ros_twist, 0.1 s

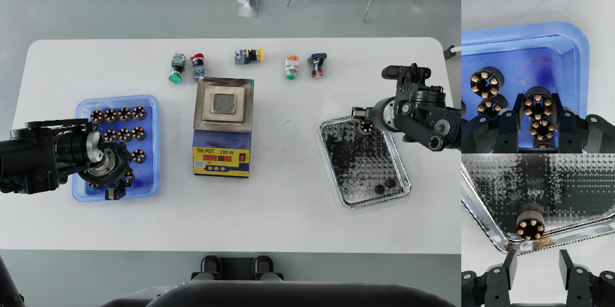R 469 -317 61, 36 -1 -93, 7 100 2, 48. L 309 286 32, 1 0 -100, -100 0 -1, 35. Camera 135 1 859, 28 3 -96, 2 -100 -3

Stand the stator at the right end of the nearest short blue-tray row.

right_twist: {linear: {x: 0.000, y: -0.012, z: -0.022}, angular: {x: -0.02, y: -0.03, z: 0.06}}
right_gripper: {position: 0.049}
left_twist: {linear: {x: 0.002, y: 0.009, z: -0.026}, angular: {x: 0.00, y: 0.00, z: 0.00}}
left_gripper: {position: 0.022}
